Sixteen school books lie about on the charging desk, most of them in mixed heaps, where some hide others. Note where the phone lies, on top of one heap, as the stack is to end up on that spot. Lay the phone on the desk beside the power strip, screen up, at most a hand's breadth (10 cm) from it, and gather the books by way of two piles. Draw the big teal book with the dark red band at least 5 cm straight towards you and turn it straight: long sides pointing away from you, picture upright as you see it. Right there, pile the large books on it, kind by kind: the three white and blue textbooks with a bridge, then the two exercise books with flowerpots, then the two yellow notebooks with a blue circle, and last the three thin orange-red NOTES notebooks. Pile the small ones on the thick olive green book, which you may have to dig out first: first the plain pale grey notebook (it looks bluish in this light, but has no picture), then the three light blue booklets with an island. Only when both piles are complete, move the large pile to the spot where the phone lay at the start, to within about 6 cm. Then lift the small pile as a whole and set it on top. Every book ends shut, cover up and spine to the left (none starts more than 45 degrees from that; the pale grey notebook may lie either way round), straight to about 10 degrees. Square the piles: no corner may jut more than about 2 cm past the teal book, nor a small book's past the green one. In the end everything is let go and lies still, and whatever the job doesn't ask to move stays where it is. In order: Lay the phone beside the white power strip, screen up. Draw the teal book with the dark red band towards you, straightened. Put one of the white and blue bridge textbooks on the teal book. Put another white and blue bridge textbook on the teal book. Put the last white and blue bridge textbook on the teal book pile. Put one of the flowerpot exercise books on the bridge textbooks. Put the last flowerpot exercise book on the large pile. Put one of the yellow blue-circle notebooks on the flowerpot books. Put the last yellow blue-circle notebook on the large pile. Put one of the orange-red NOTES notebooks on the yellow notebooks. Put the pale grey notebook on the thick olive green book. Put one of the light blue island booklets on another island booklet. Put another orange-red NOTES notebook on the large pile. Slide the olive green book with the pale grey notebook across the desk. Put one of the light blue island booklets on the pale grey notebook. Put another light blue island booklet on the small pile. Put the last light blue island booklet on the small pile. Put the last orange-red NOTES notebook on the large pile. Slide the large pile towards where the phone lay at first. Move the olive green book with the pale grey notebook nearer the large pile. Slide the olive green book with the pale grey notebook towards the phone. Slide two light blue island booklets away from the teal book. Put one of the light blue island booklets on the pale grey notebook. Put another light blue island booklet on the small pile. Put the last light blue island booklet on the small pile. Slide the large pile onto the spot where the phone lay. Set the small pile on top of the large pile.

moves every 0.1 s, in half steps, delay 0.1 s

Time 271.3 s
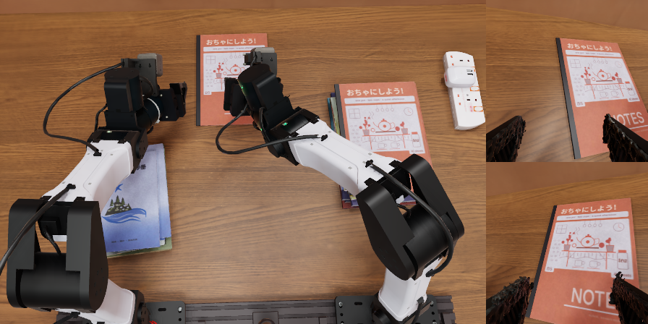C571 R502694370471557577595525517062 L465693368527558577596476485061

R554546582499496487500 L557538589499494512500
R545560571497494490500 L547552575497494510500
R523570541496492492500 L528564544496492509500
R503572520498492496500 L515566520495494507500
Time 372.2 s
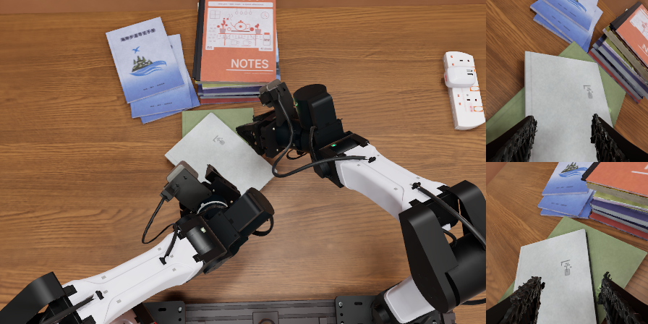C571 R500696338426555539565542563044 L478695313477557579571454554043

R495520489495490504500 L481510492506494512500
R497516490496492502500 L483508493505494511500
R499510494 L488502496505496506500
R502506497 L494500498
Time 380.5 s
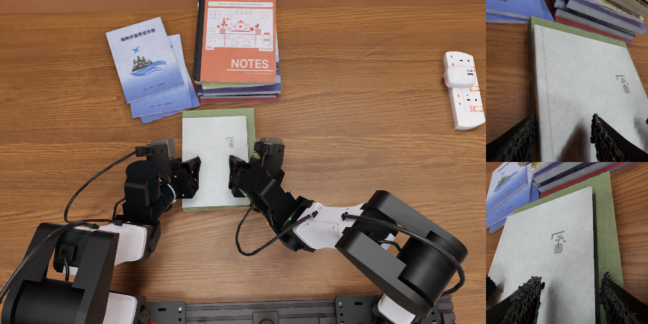C571 R497715327463555575588546510044 L469714327537555575590458487043

R531492508504504498500 L491474516510506497500
R529468511506504502500 L489436529522506496500
R525442517513504506500 L494400540535506495500
R508400523518502515500 L505350548548506495500
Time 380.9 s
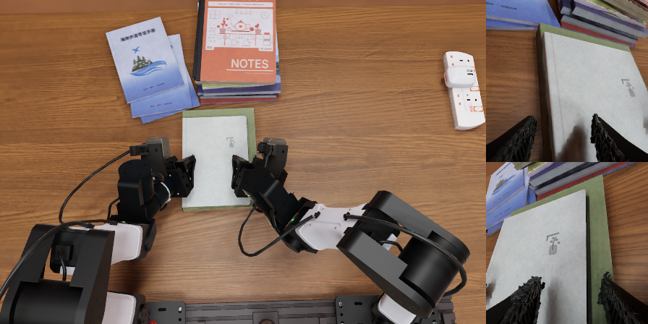C571 R500713327463553576588547509043 L466710329536551578590458486043

R494372525523500519500 L510320551555506495500
R510408507506500502500 L510400507508506499500
R527450490488500482500 L506496460457506502500
R521466495490500486500 L506516460462506502500
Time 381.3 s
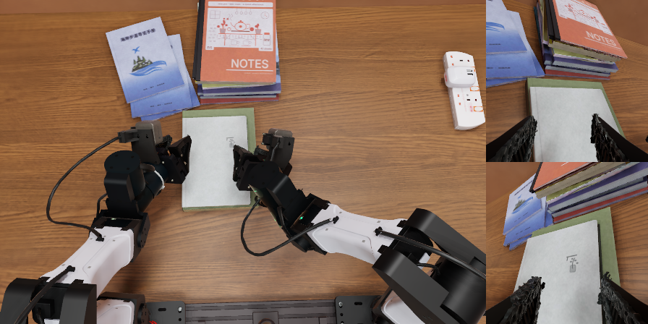C571 R502704326465556575589545508043 L466700327537553576590458486043

R503456510 L507476497494504498500
R496458517508500506500 L509452521512504496500
R500466514508500503500 L509458519512504496500
R501466513508500503500 L510464514510504497500
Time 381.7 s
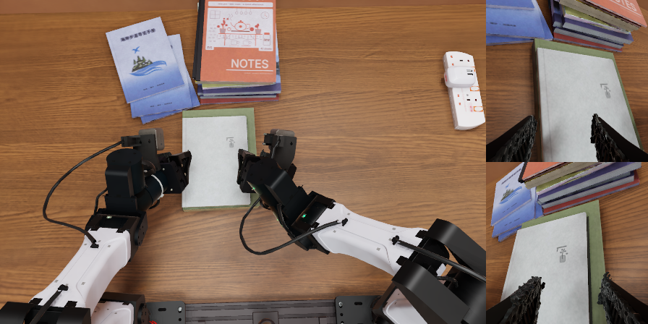C571 R503702326466557575590544508043 L466701325537559572590458489043

R499470512506500502500 L508466513510504497500
R500482507 L506470512508504499500
R499492504 L505482506
L503492502
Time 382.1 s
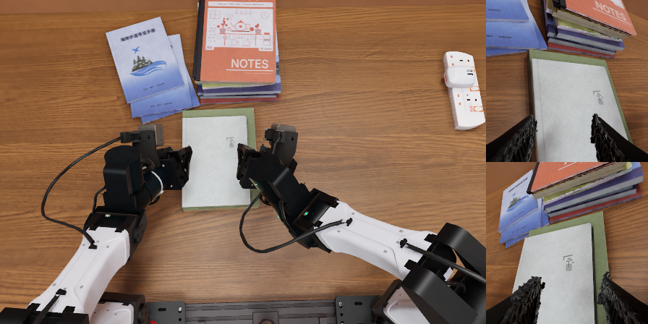C571 R502699327465555576589544509043 L467697327539555574589457485043

hold
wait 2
R500516510500496503509 L501516506500496497509
R503532520500490503509 L504534512501494496509
R504562522499486502505 L505562511496492495505
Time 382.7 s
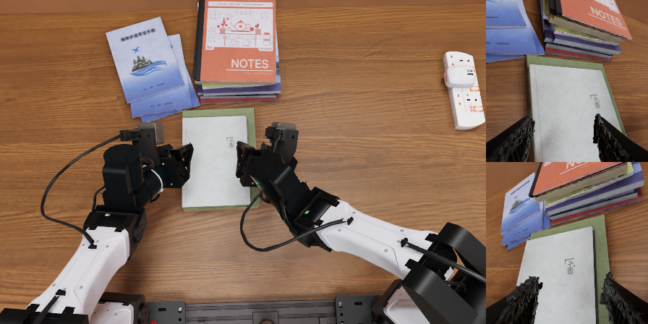C571 R502696331462550578587548511051 L467695330539551577589458483051

R507600515492480494500 L504594498486490492500
R508612499487480491500 L499602487482490495500
R507606490487482491500 L501596481482490495500
R503588482489488492500 L501580478485492497500
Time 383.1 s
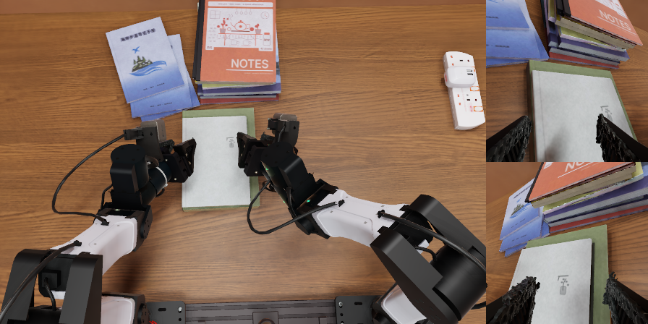C571 R502705336457549576586549517051 L467705333538549578588455486051

R505580479490492493500 L502570477486494500500
R509568477490494493500 L500560476486496500500
R511560478490496493500 L500550476488496499500
R511554481490498493500 L500546476488496499500
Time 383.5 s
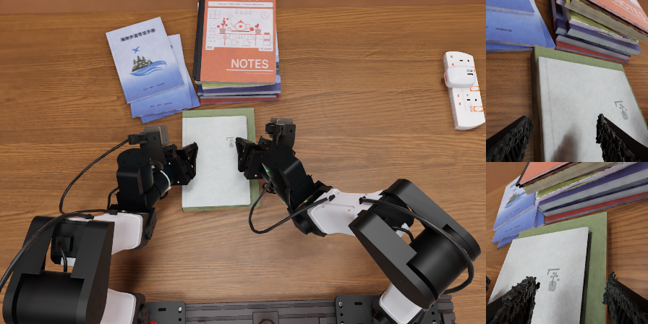C571 R502711335455550574585549519051 L467710333538550578588454487051

R511552481492498494500 L500546476488496499500
R513548482492498494500 L500540476488496499500
R514546480492498494500 L500536476488496499500
R514542480492498494500 L500530476488496499500
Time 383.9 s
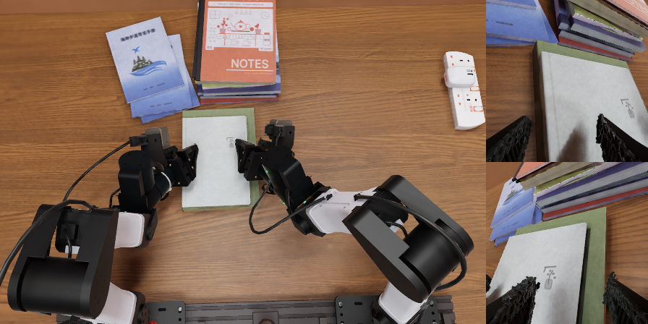C571 R501712336455549574585549520051 L467712333538551578588454487051

R512542479490500493500 L500530476490496500500
R513542482490500493500 L500530476490496500500
R513540482492500494500 L500530476490496500500
R510534483492498494500 L500524483491496499500
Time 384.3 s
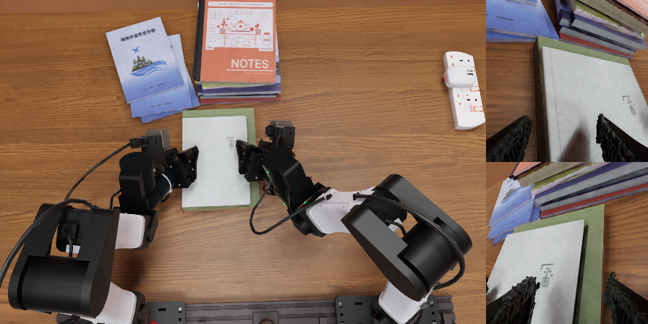C571 R502715334455552573586548519051 L467714331537553576588454489051

R505518489 L499512492
R500504497 L500504497
hold
hold
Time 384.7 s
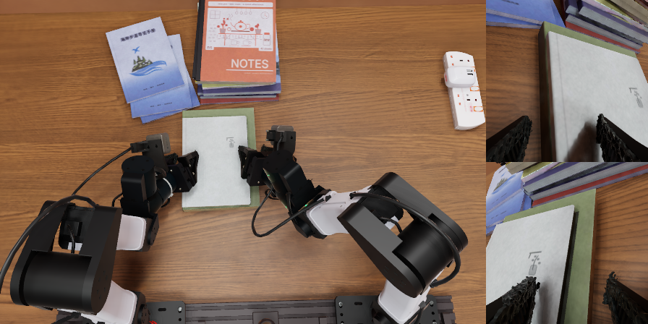C571 R503717333456553572586547518051 L467716330536554576588453491051

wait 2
R489504488 L512500494
R479504478 L522502489499502502500
R468500475499496502500 L528498488500508497500
R466496479498494506500 L527492492502510494500
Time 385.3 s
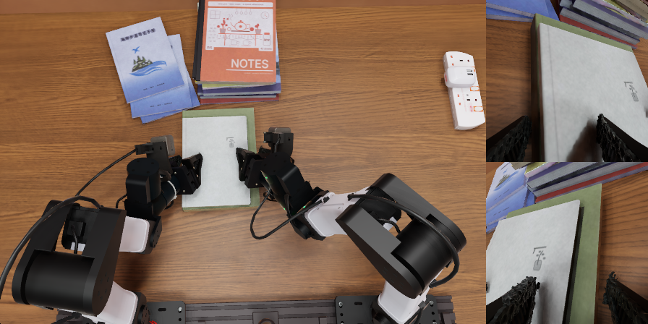C571 R501717332455554572587546519052 L470716329537555575588454490051

R459488478496488512500 L537488489501516488500
R445482474496482517500 L548484487500522486500
R436478469496476519500 L558482484500528483500
R427472465494472523500 L565480480501532481500
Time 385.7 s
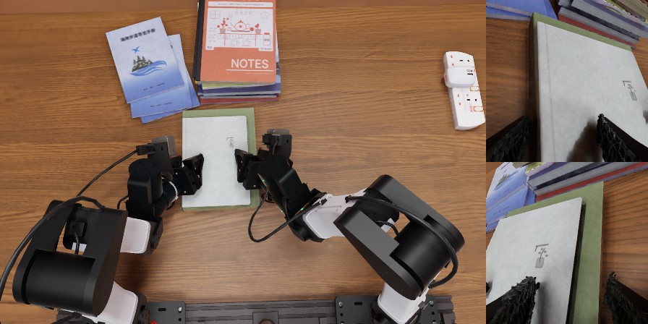C571 R501717331456553572586547519052 L470716329537554575588453490052

R434478468495474518500 L565478480499532480500
R440482470496478517500 L567480478499532480500
R451480468496478517500 L582478474501536478500
R464478465495476518500 L598476469499540477500
R483478458495476518500 L617476465499540477500
R497476456494474515500 L631472463500542476500
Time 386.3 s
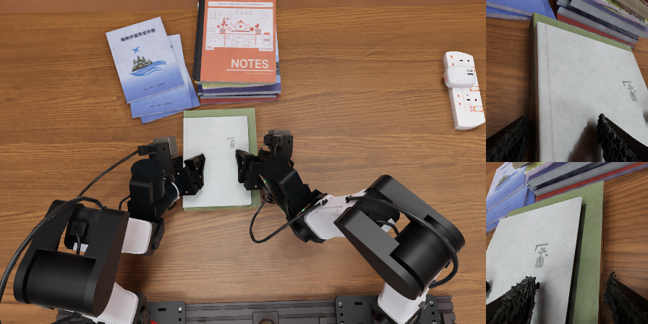C571 R505718330456554572587547517052 L474716328538554575588454489052

R505474455494474515500 L639472463500542476500
R502470455496472517500 L637470465499540477500
R502468455497470518500 L636470466499536477500
R501468457497468518500 L636466471499534477500
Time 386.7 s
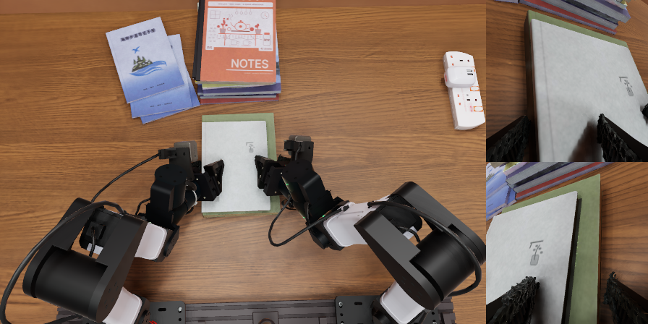C571 R516719326458557570587546515052 L486716324542554572587453484052

R502468460499468519500 L633466474499534477500
R502468460500468517500 L634466477499532477500
R502470460500468517500 L634464477499532477500
R504470459498468516500 L635464475499532477500
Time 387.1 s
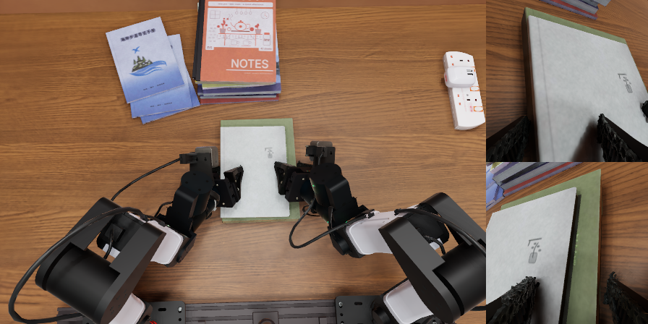C571 R526719323457558569587547515052 L495716322545555571586452482052

R504470459498468516500 L636462474499532477500
R506470460501468516500 L636460474499530477500
R505472462503468517500 L634460473499530477500
R505472462503468517500 L633458474499530477500
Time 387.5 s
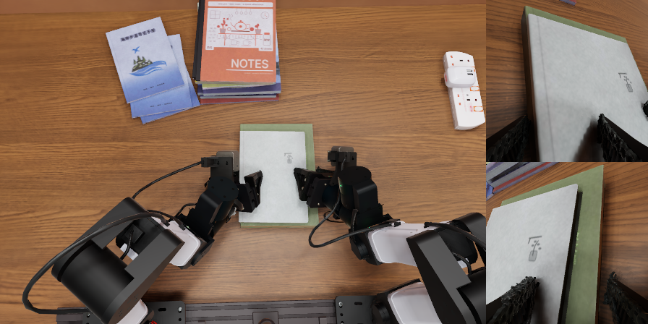C571 R538719320457560567587548514052 L507717319547555569585452479052

R502472462503468517500 L632456476499528477500
R502472462503468517500 L631456475499528477500
R498472464503468517500 L629454473500528476500
R498472464506468516500 L627454472500528476500
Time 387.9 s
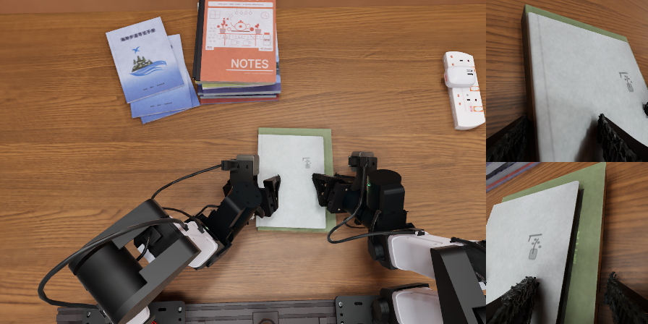C571 R546719317456562565587548513052 L515717317549555568585452478052

R497470466507470517500 L627454472499528477500
R496470468507470517500 L626452471499528477500
R496470470508470516500 L626450471499526477500
R496468475510470517500 L624450470499526477500
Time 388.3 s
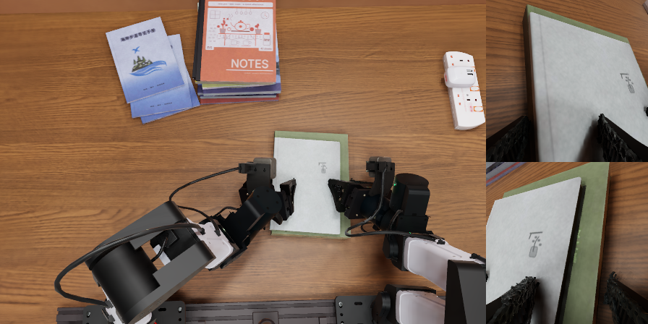C571 R554719313455563564586550512052 L523717315550556567585452476052

R495466479513472516500 L624450470498526474500
R497466483513472516500 L625450468498528474500
R499466484514474515500 L626448467497528476500
R498466489517474514500 L626448464497530476500
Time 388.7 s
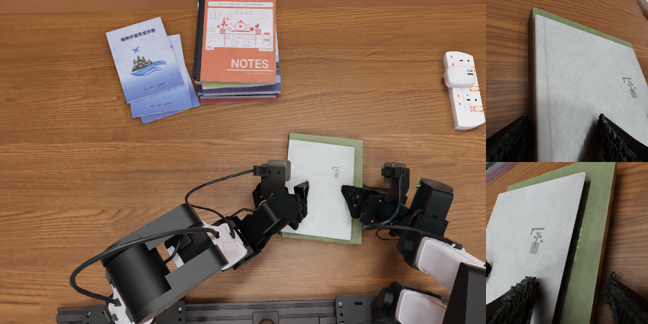C571 R561719310454563562585551512052 L530717314550556567585453476052

R497466490517476514500 L624448463497530473500
R497466493516476516500 L623448462497530473500
R499464494517478514500 L623448462496530475500
R500464497518480513500 L622446459496530475500
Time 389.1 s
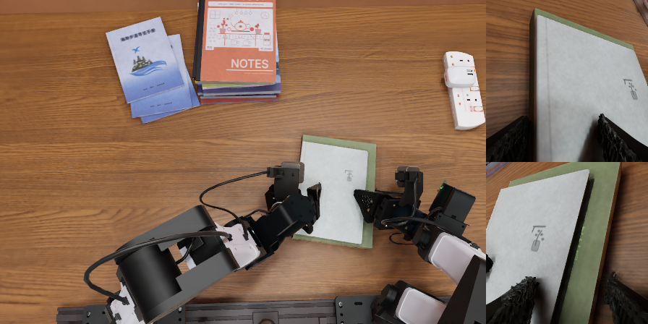C571 R567719308453564561585551512052 L536717313551555566584453475052

R501466498518480513500 L622446459496530475500
R502466501518482513500 L620446458496528475500
R503466502520482514500 L622446456496530475500
R504468501521484512500 L621444453496530475500
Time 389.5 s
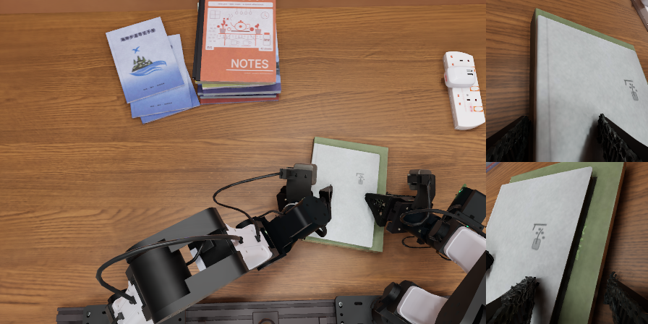C571 R573719306453565560585551512052 L543717312552556565584453474052

R503468502521486512500 L620444455496530475500
R502468504519486511500 L618444454496530475500
R497468505519486511500 L612444456496528475500
R493468507518488513500 L606444457496528475500
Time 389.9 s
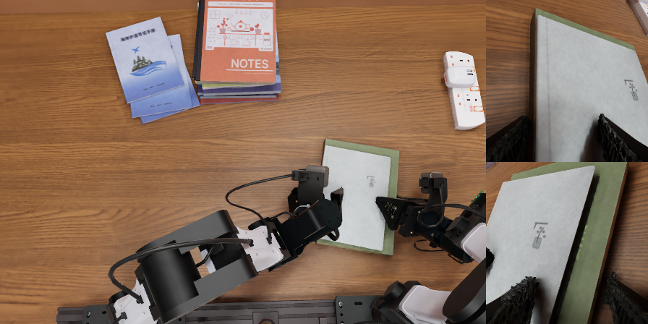C571 R578719304452565559585551513052 L548717311552556564584453472052

R492472511517490507500 L569460475499516484500
R495476514516492502500 L533476494505504493500
R504480515513494499500 L517480504507500497500
R516482516511496495500 L501486513506494502500
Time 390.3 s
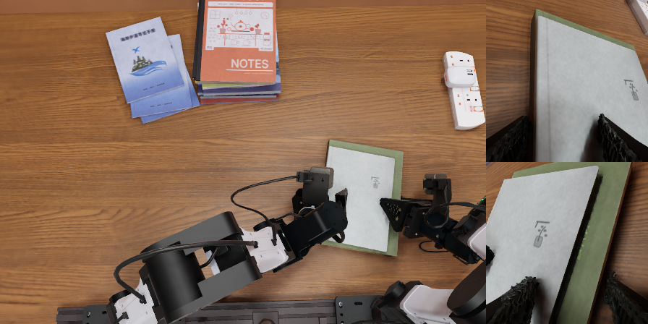C571 R579719304452565559586549515052 L549717310552555565584454473052

R534478524515496489500 L492484514504496501500
R551474531522496483500 L485482514
R564460538526498477500 L484464516505498496500
R566450542528496474500 L487444515507498493500
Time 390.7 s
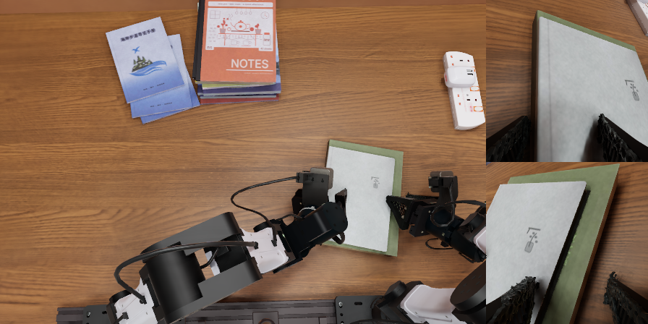C571 R585718306456565563589542518052 L548717310551555566584454473052

R558426546530496472500 L497408518510500485500
R553406547532496471500 L508380523513498482500
R498404503506498502500 L494398515505500496500
R445416456476500534500 L481426509499500512500
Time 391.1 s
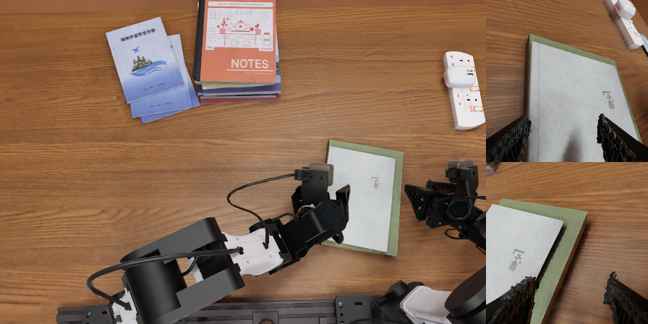C571 R591709309460564566591534522052 L547707310553552567583451472052

R455442466483500527500 L489442512500500507500
R493460500 L503444520505500496500
R510470517511500495500 L508452520507500493500
R511472515511500495500 L505458521506500495500
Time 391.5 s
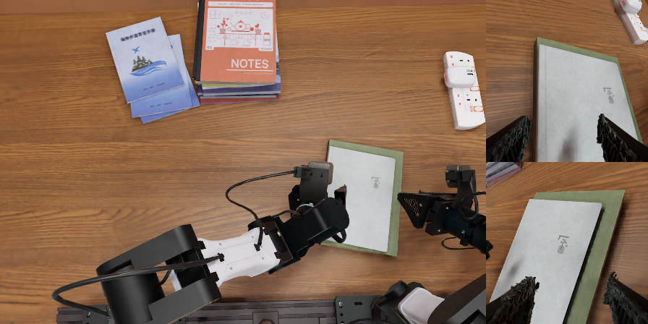C571 R584705303451565558586549517052 L545704309550557565585455473052

R511472515511500495500 L505458521506500495500
R510474514511500495500 L505458521506500495500
R506480512510500497500 L506464516506500495500
R503488507 L506476509
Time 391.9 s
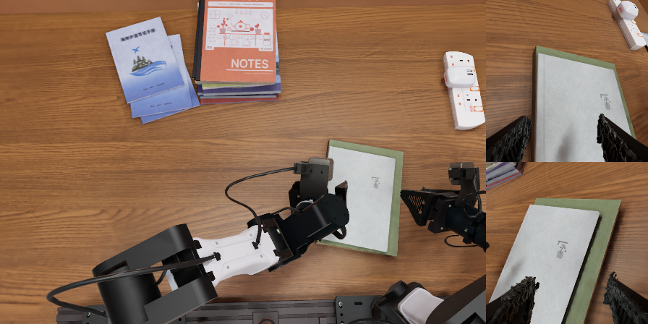C571 R585702304453564560587547518052 L546700311551554567584454472052

R502494504 L503492502
R502496501
hold
hold
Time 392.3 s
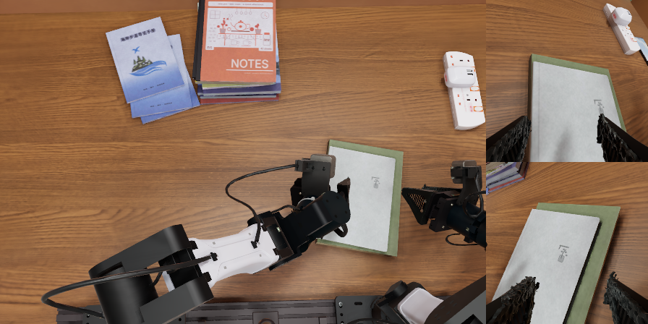C571 R585701305453563562587546519052 L546699311552553567584454471052

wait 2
R479500505499500502491 L482500505498500499491
R460498511499500502491 L465500507498500499491
R431500515499502502495 L439502511499498502495
R410508513495504507500 L422514506498496506500
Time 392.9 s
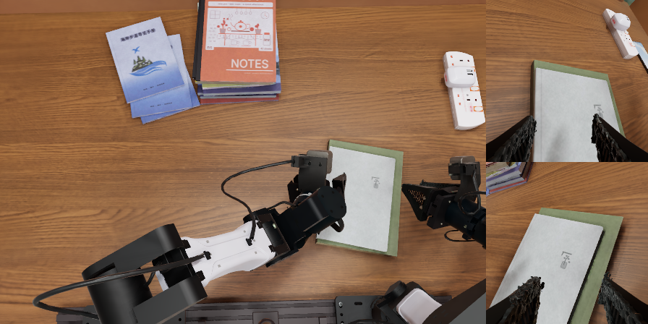C571 R581698308454562564588541524044 L542697314552552568584453473044

R394512511491510509500 L407520507497496508500
R389516512488516511500 L399518507497494508500
R380520513485522511500 L387518511498494506500
R382526517482528512500 L384518511497494508500
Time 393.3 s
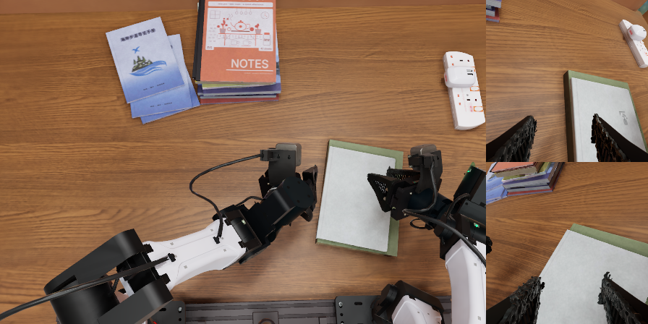C571 R556694314450556566586536536044 L523696318546553571586454479043

R383534523481534509500 L377520511497494508500
R390540530482538505500 L375520510496494509500
R396544539486542500500 L371524507495494511500
R403544547491544496500 L372526505493496510500
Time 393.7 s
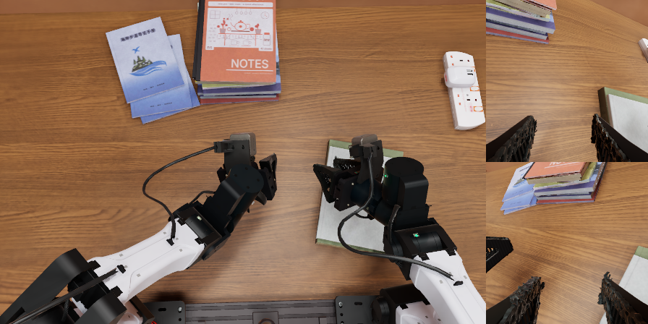C571 R530697317448556565585539535044 L501694324538553575589456486043

R405534558499542492500 L375528507493498510500
R400510569509540491500 L379528508493500510500
R396506571513536492500 L383534513493500510500
R391506568513534492500 L388538516491502509500
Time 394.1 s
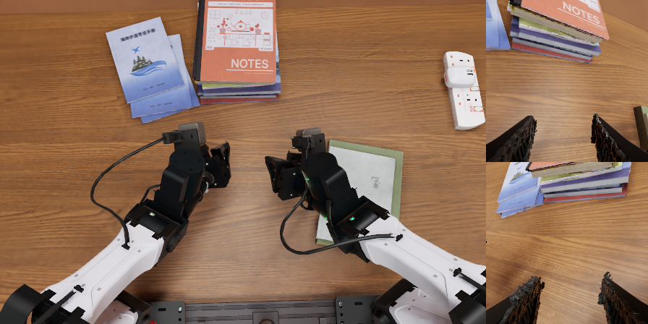C571 R511699324455557569589535529044 L480694329531554578591458494043

R389508566516530492500 L395546524490504507500
R385506566517528493500 L400550530491504506500
R388512572517526493500 L410552544491504506500
R390516576517524493500 L413540561497504505500
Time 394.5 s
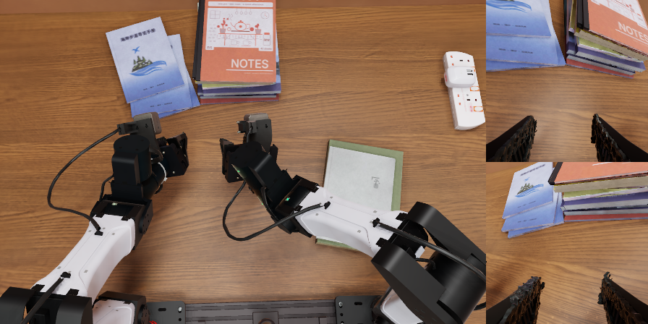C571 R484700337462553576592530525044 L456700337522559578592461503043

R403528586516522492500 L417532569499504504500
R415538589514520490500 L418534567499502504500
R436544584510516490500 L432534558
R450546577507512490500 L441532552500508500500
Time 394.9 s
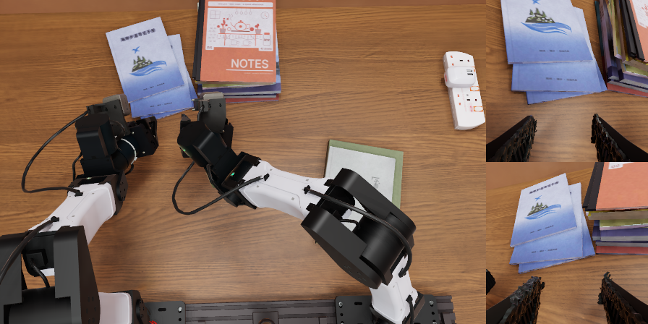C571 R469703350467549580593528522044 L442703347518559579593464506043

R468542563504510491500 L458528539498510499500
R480538552503510492500 L471526531498510499500
R500534534503510492500 L491522516498508499500
R507528517502508494500 L503524502497508498500
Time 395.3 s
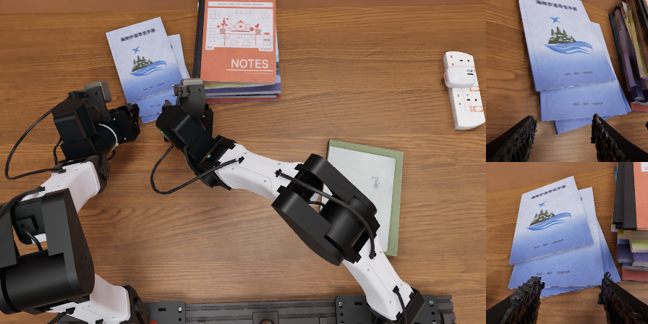C571 R462706358467549581594527521044 L434704354519558579593464504043

R511528508502508494500 L508524496495506497500
R511526505502508494500 L508524496495504497500
R511526505502508494500 L507524497495502497500
R513526506502508494500 L507524497495502497500
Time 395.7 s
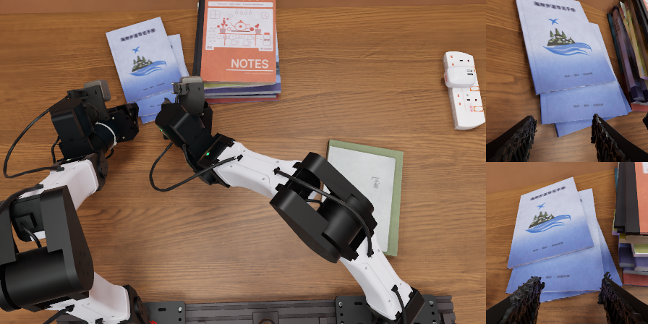C571 R462707358469549581594526521044 L435705354521558578593464502043

R511522505502506494500 L507520497
R508510503 L504510498
R503502502 L504504498
L504504498
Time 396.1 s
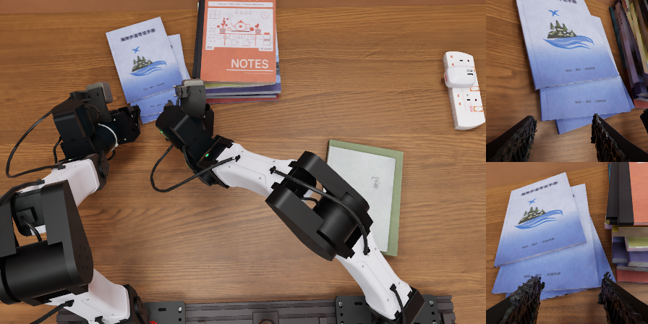C571 R464709359472549582595524519044 L435707354522559578593463502043

L502504497
L502504497
L502504497
L502504497
L502504497
L502504497
L502504497
L502504497
R500514510 L500518507
R501526523 L499530519
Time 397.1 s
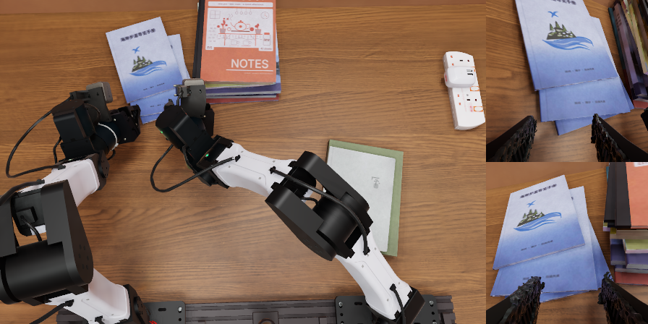C571 R464709359472548583595524519044 L435707354522558578593463502043

R503538534 L498542528
R504542542 L495536538
R501532537 L492520543
R495524528 L494510540
